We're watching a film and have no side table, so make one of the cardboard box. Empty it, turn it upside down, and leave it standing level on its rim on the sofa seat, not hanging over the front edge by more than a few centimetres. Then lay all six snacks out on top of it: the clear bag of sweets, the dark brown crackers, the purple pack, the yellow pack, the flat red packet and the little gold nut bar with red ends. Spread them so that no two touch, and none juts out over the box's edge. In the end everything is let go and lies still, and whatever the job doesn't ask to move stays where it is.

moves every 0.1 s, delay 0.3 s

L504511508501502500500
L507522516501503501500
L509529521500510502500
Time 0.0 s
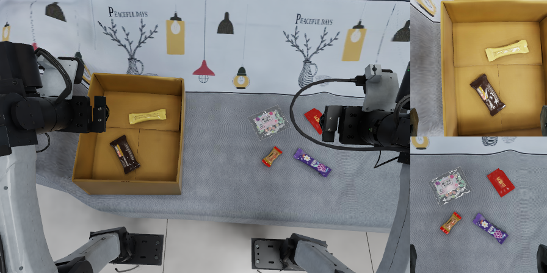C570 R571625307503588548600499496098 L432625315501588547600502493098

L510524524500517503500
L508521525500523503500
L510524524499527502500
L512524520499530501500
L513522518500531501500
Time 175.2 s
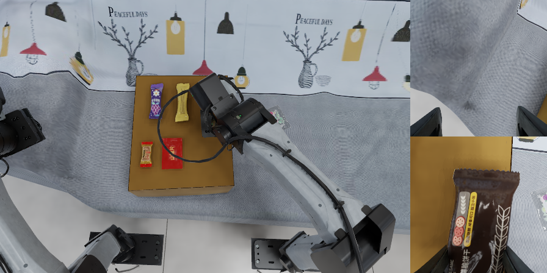C570 R507657325496589545600501507041 L400629303477587544589501546060

R499500525506506498500
R498499525507506499500
R496493527509506500500
R496488526510505501500
R497487523511505501500
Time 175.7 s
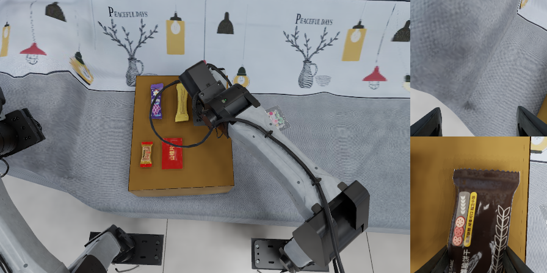C570 R503660330498590543600499506041 L400629303477587544589501546060

R499488520510505501500
R500490518510505501500
R500494516509505501500
R501497515508504500500
R502498513507504500500
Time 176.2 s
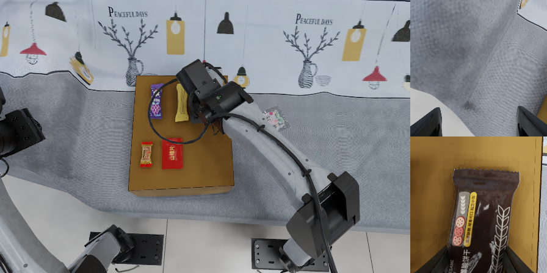C570 R502662333498590544600499506041 L400629303477587544589501546060

R503496513507504500500
R503494513507505500500
R503493512507505500500
R503493512507505499500
R503493512507504499500
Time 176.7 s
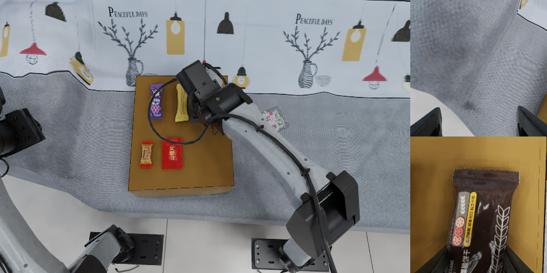C570 R501663334497589545600500505041 L400629303477587544589501546060

R503493512507504499500
R503493512507505499500
R503493511507505499500
R503493511507505499500
R503493511507504499500
R503493511507504499500
R503493511507504499500
R503493511507505499500
R503493511507505499500
R503493510506504499500
R503494509505504499500
R502494508505504500500
R502494508505504500500
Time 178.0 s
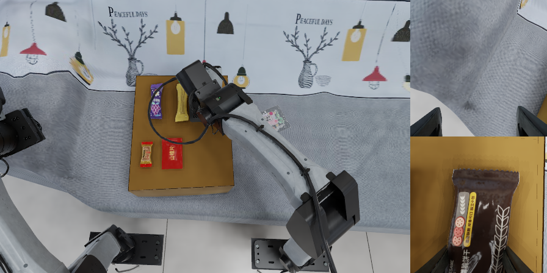C570 R501663335498588547600500505040 L400629303477587544589501546060

R502494508505504500500
R503495508505503499500
R503495508504503499500
R502495506504503499500
R502496506503503500500
R502496505503503500500
R502497505503503500500
R502499505503502500500
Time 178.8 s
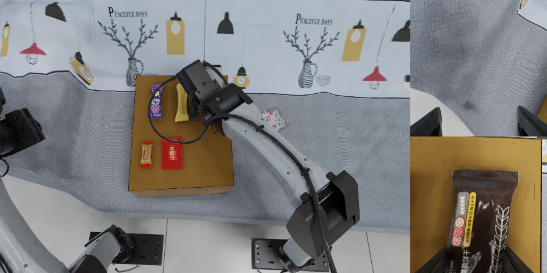C570 R501662336498588548600500504040 L400629303477587544589501546060

R502499505503502500524
R502498505503502499524
R502496505503502500513
R502496505503502500500
R502496505503502500500
R502497505503502499500
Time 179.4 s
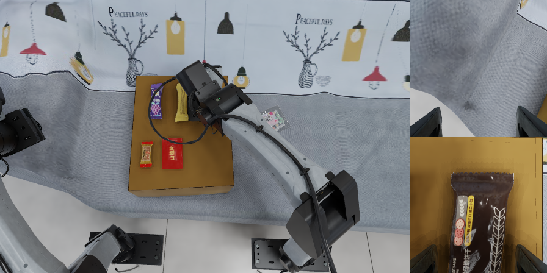C570 R501663336498588548600500504063 L400629303477587544589501546060

R503484496503502499500
R504471488502502499500
R505453477503502500500
R506434468504502501500
R513438472503509502534
R524454479500516503534
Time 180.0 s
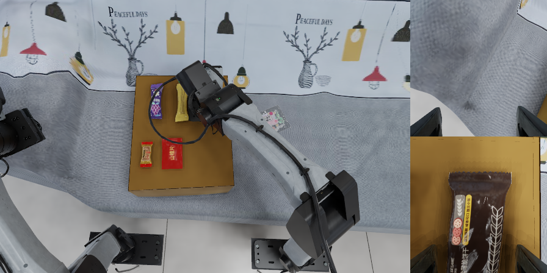C570 R502662335499588548600499503063 L400629303477587544589501546060

R533483488496523501517
R534502492492525500500
R533507498493527500500
R530510503493528499500
R526511503493528499500
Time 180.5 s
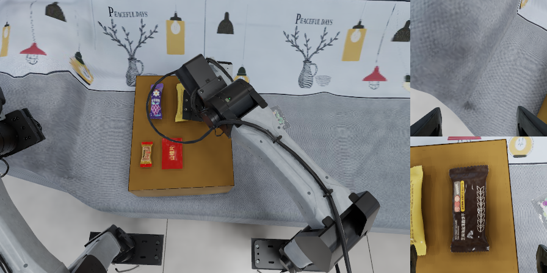C570 R507650328502589546599504488097 L400629303477587544589501546060

R525511502493528499500
R525507500495528499500
R526505498495528499500
R525504498496529498500
R525505497496529498500
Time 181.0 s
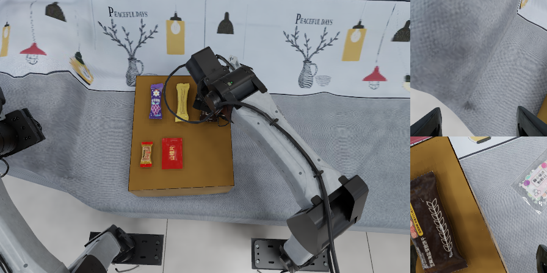C570 R514655330512592537591504460097 L400629303477587544589501546060

R525506497496529497500
R526507496496529496500
R526507496496529496500
R526507496496529495500
R527508495497529495500
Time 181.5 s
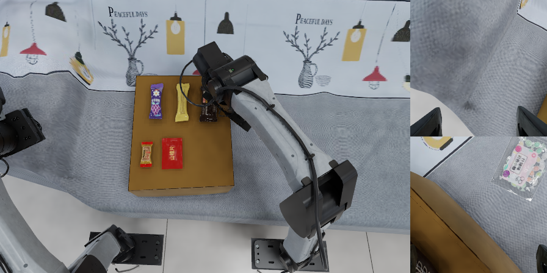C570 R520660331520594526573503432097 L400629303477587544589501546060

R528508496497528494500
R533514497498520495500
R537520500499512496500
R539525502500506496500
R537524505502502497500
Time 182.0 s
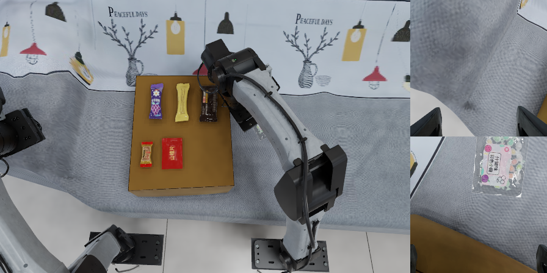C570 R526666332527595516547501412097 L400629303477587544589501546060

R533516510505499499500
R532513511506498499500
R528513510506497499500
R522513509505497499500
R515510508505497498500
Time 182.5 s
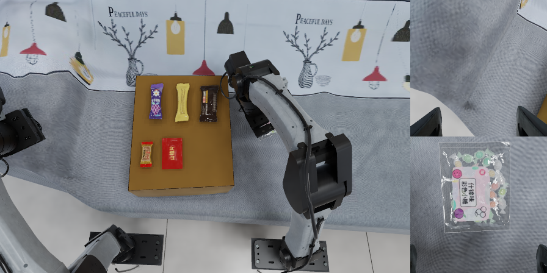C570 R540681331530595507538495408097 L400629303477587544589501546060

R511506508505497498500
R510505506504498498500
R511503504502498498500
R509502502
R506503500
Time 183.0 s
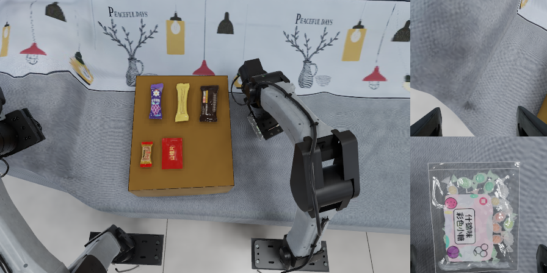C570 R547690333530595511539498408097 L400629303477587544589501546060

R503504498
R502506497
R502507497
R502507496
R502505495498499498500
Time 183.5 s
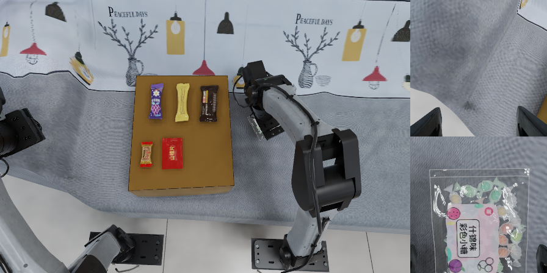C570 R548693335529595514539501408097 L400629303477587544589501546060

R502504496498499498500
R502503495498499498500
R502503495498499498500
R502502494497499498500
R502501495497499498500
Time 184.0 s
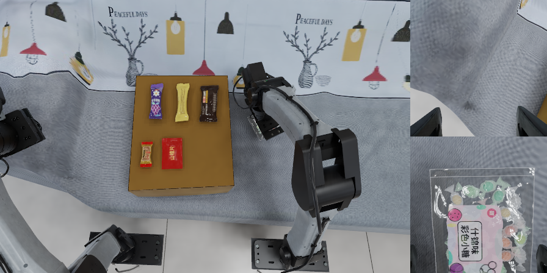C570 R548694335529595515539503408097 L400629303477587544589501546060

R502501495497499498500
R502501495497499498500
R502501495497499498500
R502501495497499498500
R502501495497499498500
R502501495497499498500
R502501495497499498500
R502501495497499498500
R502501495498500498500
R502500497
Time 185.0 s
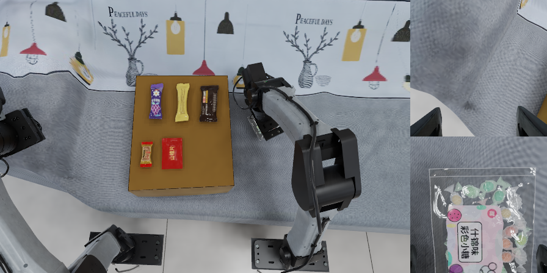C570 R548694335529595515540502408097 L400629303477587544589501546060

R502499497
R502499497
R502499497
R503499497
R503499497
R502499498
R502499498
R502499498
R501499498
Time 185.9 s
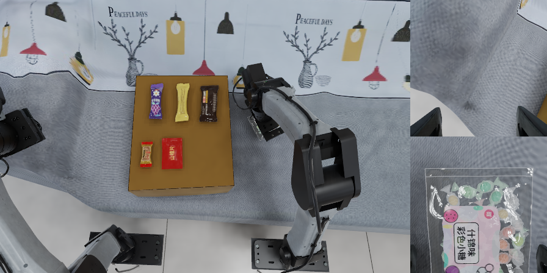C570 R549695335529595514540501408097 L400629303477587544589501546060

R504505496
R507510495
R507510495
R506510500
R506508505503500500500
R506507506503500500500
R505508506503501500500
R505511505503501500500
R505512504
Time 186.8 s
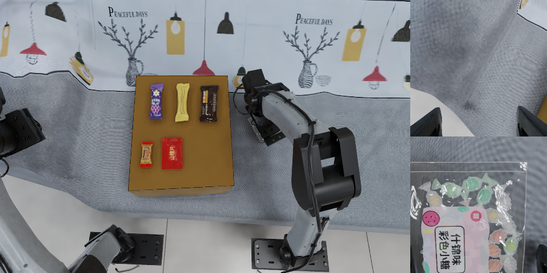C570 R550698331530595510541497409097 L400629303477587544589501546060

R505515504
R505518504
R505518504
R505518504
R505518504
